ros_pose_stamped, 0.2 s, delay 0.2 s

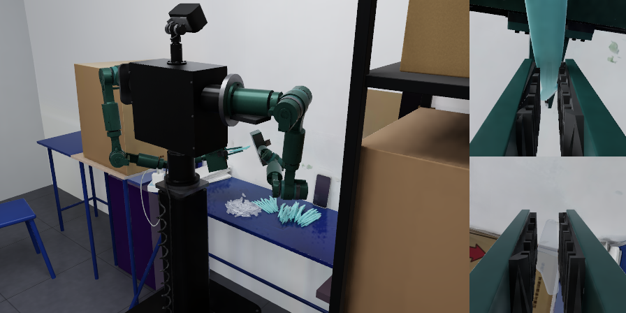R 500 64 290, 70 70 -15, 13 -33 -93, 12. L 404 92 278, 69 -70 19, -8 -34 -94, 10. Camera -1037 -1085 920, 72 60 -34, 64 -77 0
right_pose: {position: {x: 0.5005, y: 0.0637, z: 0.2896}, orientation: {x: -0.739, y: 0.171, z: -0.348, w: 0.552}}
right_gripper: {position: 0.0116}
left_pose: {position: {x: 0.4037, y: 0.0918, z: 0.2776}, orientation: {x: -0.325, y: 0.546, z: -0.750, w: 0.186}}
left_gripper: {position: 0.0095}

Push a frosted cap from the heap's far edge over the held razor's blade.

right_pose: {position: {x: 0.4977, y: 0.0638, z: 0.2877}, orientation: {x: -0.740, y: 0.171, z: -0.346, w: 0.551}}
right_gripper: {position: 0.0063}
left_pose: {position: {x: 0.4066, y: 0.0919, z: 0.2782}, orientation: {x: -0.327, y: 0.547, z: -0.748, w: 0.185}}
left_gripper: {position: 0.0000}
